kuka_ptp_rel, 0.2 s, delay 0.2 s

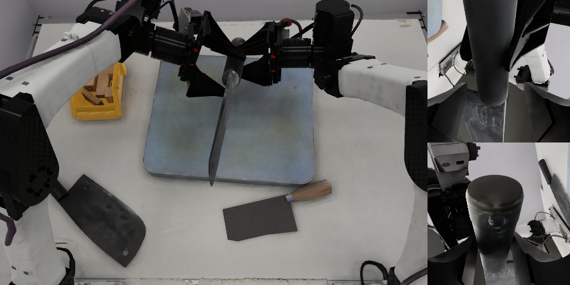R joints 14 123 79 24 -68 98, 422 -16 218, 10 99 -12, -40 -7 -91, 40. L joints -20 119 100 -33 65 -57, 378 -4 242, -6 -94 -34, 34 -34 87, 77. Camera 1 8 736, 43 3 -90, 1 -100 -3

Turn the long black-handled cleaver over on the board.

R: PTP_REL {A1 -0.17, A2 -3.08, A3 -0.62, A4 -8.67, A5 3.15, A6 -2.92}
R: GRIP(0.0)
L: PTP_REL {A1 2.28, A2 0.57, A3 3.47, A4 -8.69, A5 -1.10, A6 5.61}
L: GRIP(57.2)
